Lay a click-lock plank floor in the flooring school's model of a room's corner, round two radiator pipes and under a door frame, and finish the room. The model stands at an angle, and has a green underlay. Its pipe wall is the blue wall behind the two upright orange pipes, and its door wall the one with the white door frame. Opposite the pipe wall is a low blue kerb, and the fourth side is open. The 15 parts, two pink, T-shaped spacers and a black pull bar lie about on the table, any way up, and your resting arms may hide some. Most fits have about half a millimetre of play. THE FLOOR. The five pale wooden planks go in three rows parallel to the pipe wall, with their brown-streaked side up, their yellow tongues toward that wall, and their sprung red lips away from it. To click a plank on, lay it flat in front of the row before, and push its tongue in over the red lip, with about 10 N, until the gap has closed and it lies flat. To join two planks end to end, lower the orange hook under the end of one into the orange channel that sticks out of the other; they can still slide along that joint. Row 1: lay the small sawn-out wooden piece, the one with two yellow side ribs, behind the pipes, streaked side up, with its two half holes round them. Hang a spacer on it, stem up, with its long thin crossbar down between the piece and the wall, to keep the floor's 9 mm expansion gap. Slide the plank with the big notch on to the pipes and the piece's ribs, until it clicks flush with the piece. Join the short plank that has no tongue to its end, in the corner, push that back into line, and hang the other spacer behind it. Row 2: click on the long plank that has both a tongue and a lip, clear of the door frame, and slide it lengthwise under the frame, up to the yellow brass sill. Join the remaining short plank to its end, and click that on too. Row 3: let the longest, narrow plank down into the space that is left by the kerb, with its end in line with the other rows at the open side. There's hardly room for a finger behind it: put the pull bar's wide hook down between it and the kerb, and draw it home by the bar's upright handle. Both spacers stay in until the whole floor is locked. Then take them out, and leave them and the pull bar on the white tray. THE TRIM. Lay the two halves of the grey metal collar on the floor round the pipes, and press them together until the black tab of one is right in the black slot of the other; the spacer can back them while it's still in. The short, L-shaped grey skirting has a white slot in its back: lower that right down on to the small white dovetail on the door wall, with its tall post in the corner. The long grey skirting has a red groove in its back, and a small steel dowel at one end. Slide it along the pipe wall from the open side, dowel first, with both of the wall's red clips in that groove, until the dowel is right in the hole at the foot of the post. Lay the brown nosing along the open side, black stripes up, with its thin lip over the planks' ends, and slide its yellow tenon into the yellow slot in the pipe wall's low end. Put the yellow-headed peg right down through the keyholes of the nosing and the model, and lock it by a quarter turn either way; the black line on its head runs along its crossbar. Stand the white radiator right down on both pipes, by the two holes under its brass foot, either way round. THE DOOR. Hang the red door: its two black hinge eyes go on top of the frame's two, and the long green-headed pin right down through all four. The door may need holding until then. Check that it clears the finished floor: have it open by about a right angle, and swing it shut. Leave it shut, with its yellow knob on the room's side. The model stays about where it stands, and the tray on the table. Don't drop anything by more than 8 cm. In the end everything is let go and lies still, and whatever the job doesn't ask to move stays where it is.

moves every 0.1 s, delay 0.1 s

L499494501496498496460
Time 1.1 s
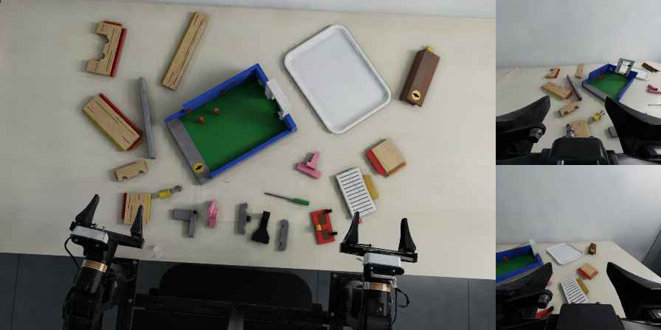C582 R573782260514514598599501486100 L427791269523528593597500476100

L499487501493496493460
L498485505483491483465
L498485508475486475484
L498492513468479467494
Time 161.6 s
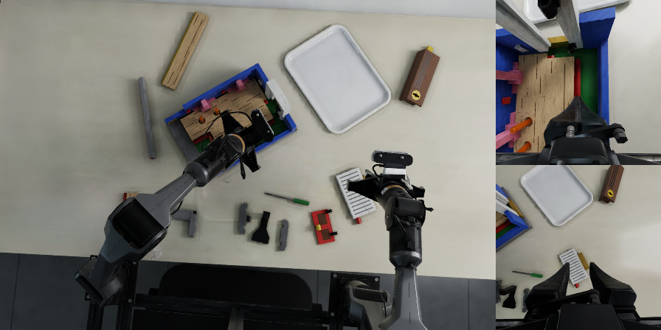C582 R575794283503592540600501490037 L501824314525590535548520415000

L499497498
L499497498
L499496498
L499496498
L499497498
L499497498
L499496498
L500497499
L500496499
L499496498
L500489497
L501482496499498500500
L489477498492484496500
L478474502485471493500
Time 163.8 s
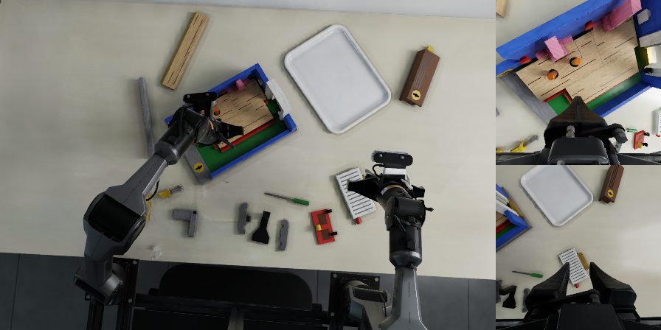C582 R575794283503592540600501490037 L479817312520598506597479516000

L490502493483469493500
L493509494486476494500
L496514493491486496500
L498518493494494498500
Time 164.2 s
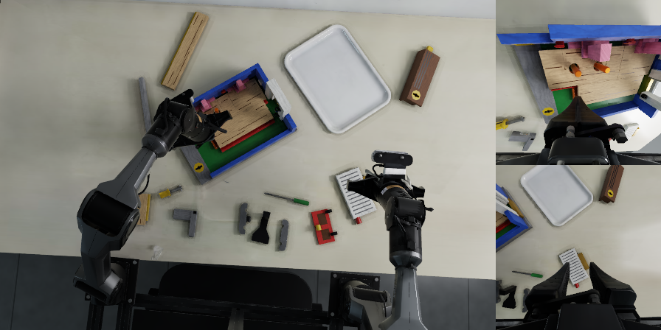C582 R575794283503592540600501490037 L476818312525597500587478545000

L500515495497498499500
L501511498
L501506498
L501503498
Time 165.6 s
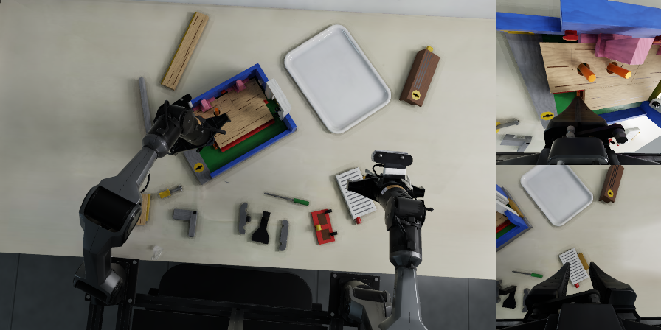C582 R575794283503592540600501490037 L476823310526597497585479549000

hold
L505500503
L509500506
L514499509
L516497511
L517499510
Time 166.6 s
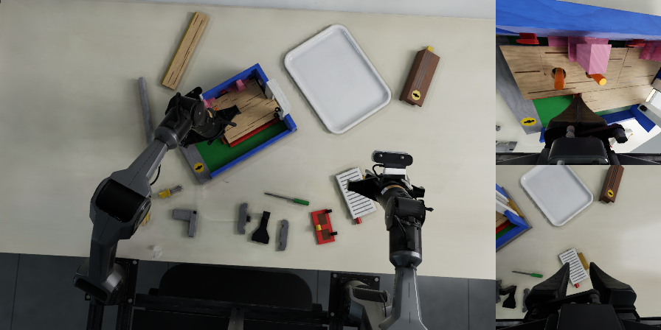C582 R575794283503592540600501490037 L484824315527596497584478549000

L504500502
L504500501
L504500501
L500499500
L495497498
L496497498
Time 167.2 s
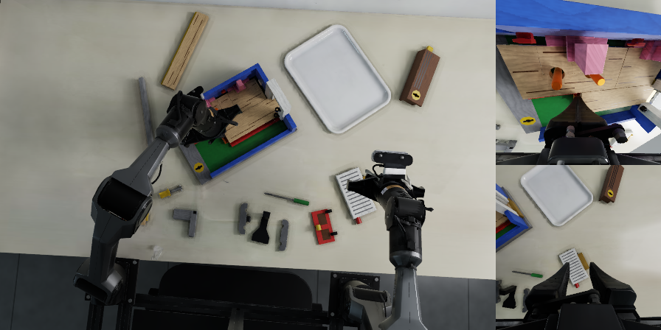C582 R575794283503592540600501490037 L483824315526596496584479550000

L497498498
L498498499
L499497500
L499497500
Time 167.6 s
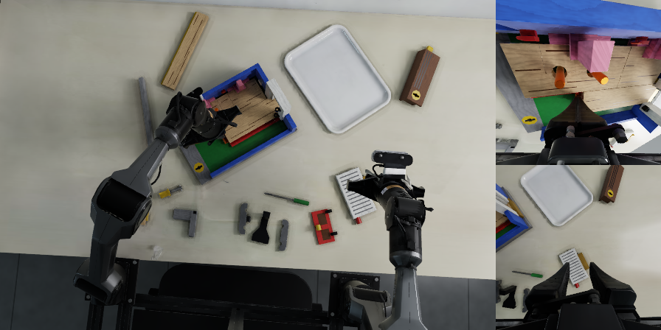C582 R575794283503592540600501490037 L483824314526596496584479550000

L499497500
L499497500
L499497500
L499497500
L499497500
L499497500
L499497501
L500497501
L500497501
L498490499500499500500
L496482497
L489470494501501501500
L481462492502503502500
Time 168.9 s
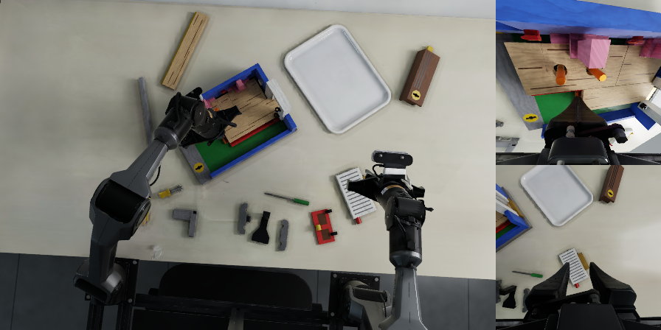C582 R575794283503592540600501490037 L483821314527596497584478549000

L462460482504508505500
L447463473505513508500
L436472462505517510500
L432480456505519511500
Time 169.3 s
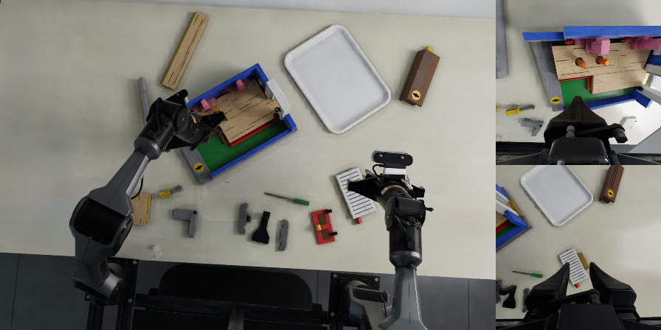C582 R575794283503592540600501490037 L469808306522598499590481539000

L432492450504520511500
L434499447504520511500
L439507447503520510500
L444513448503520510500
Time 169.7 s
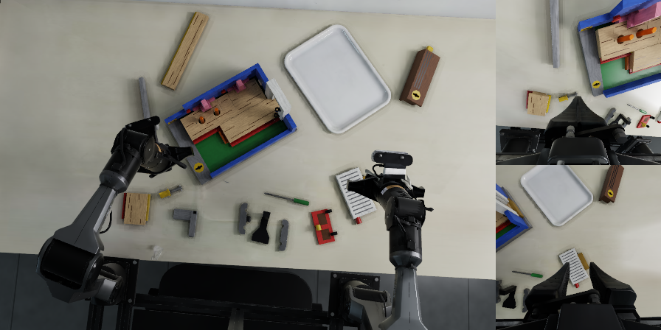C582 R575794283503592540600501490037 L447807287510599497598490518000

L453518454503518508500
L460521459503516507500
L470521470503512506500
L478521477503510504500
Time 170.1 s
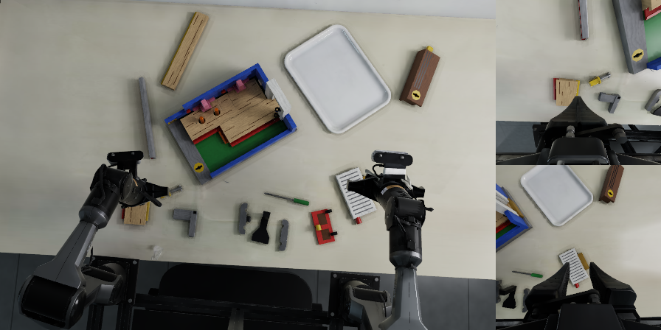C582 R575794283503592540600501490037 L434813272503600496600497501000

L486517488503507503500
L491514494502505502500
L495507500502502501500
L497503502
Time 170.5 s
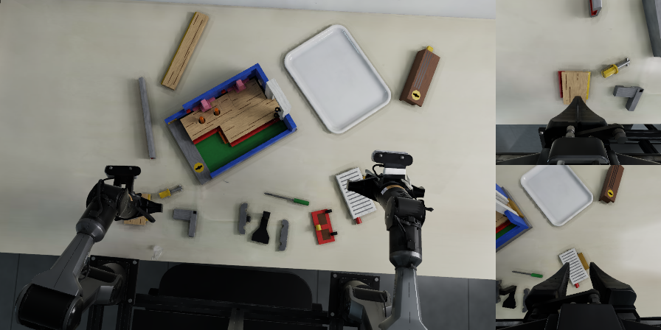C582 R575794283503592540600501490037 L430819266501600497600499494000

L497500503
L498500502
L498500502
L498500502
L498500502
L498500502
L498500502
L498500502
hold
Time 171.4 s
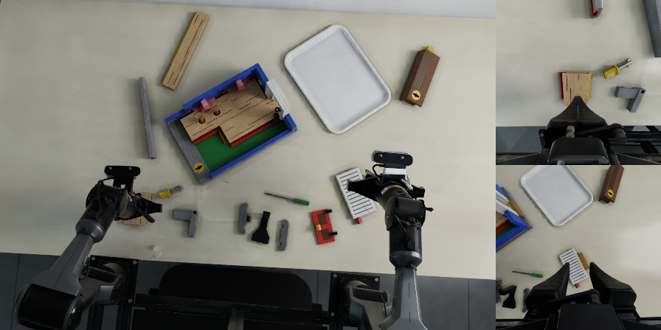C582 R575794283503592540600501490037 L429819267500600498600499494000

hold
hold
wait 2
L501503500500500500540
L501506500500500500540
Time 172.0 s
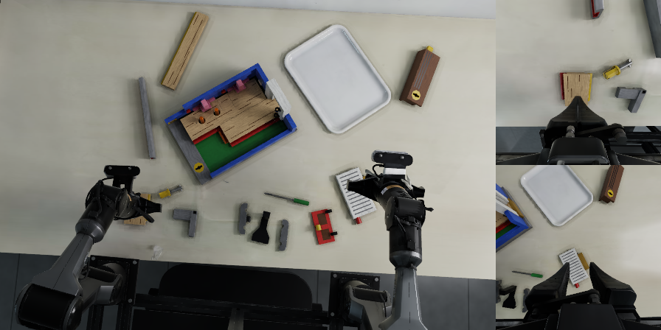C582 R576794283503592540600501490037 L429819267500600498600500494006

L501508500500500500540
L501510498500500500540
L501510498500500500540
L501510498499500500531
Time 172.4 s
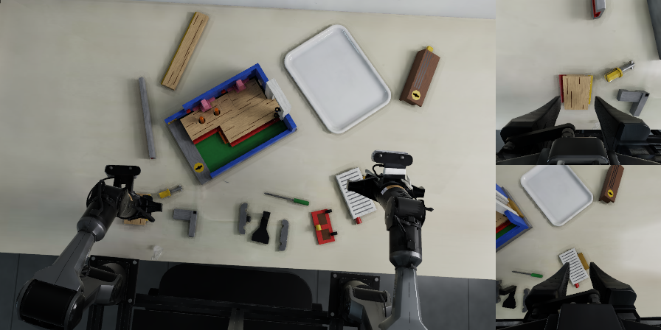C582 R576794283503592540600501490037 L429822267500600499600500494079

L501510498499500500514
L501510498
L501510498
L502510498
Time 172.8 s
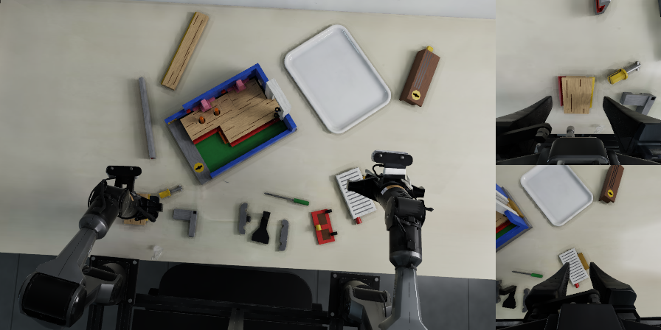C582 R576794283503592540600501490037 L429825267500600499600500494092

L502510498
L502510498
L502510497
L502508497
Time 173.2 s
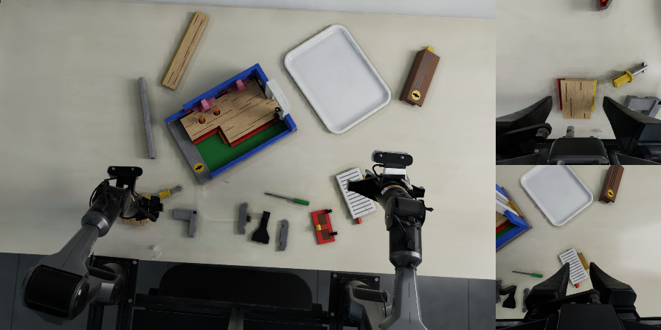C582 R576794283503592540600501490037 L429828268499600499600500494092

L502505497
L502502497
L502501497
L502501497
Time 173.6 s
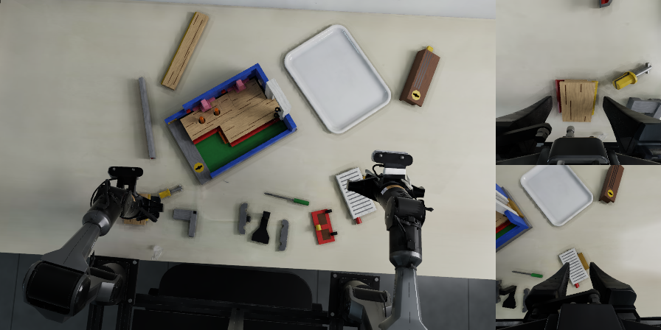C582 R576794283503592540600501490037 L429829267499600499600501493092

L502501497
L502501497
L502501497
L501501498
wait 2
L501500499500500499460
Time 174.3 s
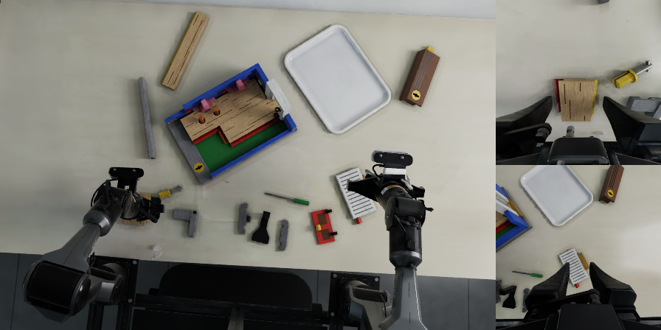C582 R576794283503592540600501490037 L429829267500600498600500493092

L501500499500500499460
L500500500500500500460
L500500500500499500460
L500500500500499500460
